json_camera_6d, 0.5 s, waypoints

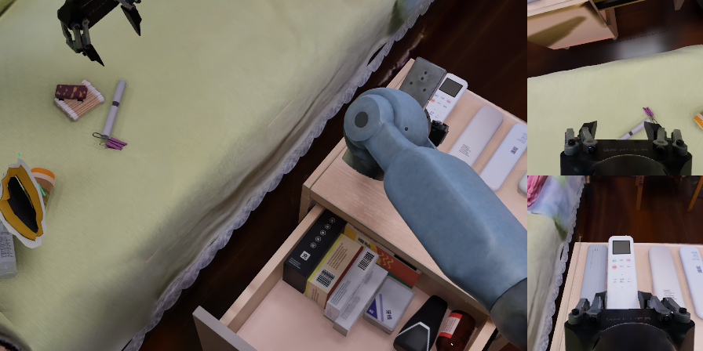R 257 -85 1056, 38 -9 92, 81 51 -28, 43. L -204 -182 939, 15 40 91, -72 67 -18, 66. Camera 958, 0 -50 -87
{"right": {"position": [0.257, -0.085, 1.056], "rotation": [0.445, -0.855, -0.266, 0.811, 0.511, -0.285], "gripper": 0.043}, "left": {"position": [-0.204, -0.182, 0.939], "rotation": [0.680, 0.625, -0.384, -0.718, 0.673, -0.178], "gripper": 0.066}}

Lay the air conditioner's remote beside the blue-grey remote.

{"right": {"position": [0.268, -0.072, 1.074], "rotation": [0.464, -0.847, -0.260, 0.796, 0.527, -0.298], "gripper": 0.000}, "left": {"position": [-0.204, -0.182, 0.940], "rotation": [0.680, 0.625, -0.384, -0.719, 0.672, -0.179], "gripper": 0.067}}
